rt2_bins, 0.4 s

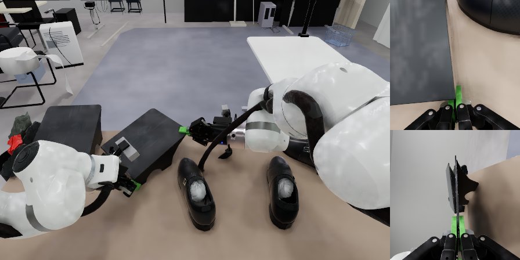R 632 25 101, 29 95 -12, 15 -17 -97, 5. L 461 180 17, 40 -42 -81, -73 -69 0, 4. Camera -16 1 628, 78 -2 -63, -3 -100 0

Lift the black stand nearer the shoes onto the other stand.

0 128 128 139 129 127 128 254 127 128 139 128 128 128 255
